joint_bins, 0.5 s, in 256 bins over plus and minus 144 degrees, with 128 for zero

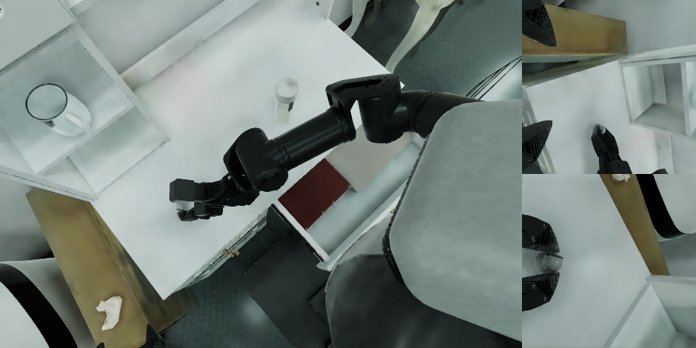R joints -54 -4 85 -79 -70 34 -28, 435 226 46, 44 54 -72, 78 -63 0, 26. L joints 33 7 60 -141 0 46 -76, 262 445 208, 74 -29 -60, -36 -93 1, 92. Camera 195 137 865, 19 -17 -97, -67 -75 0

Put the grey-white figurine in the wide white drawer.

129 117 131 115 131 125 133 0 128 128 128 128 128 128 128 255
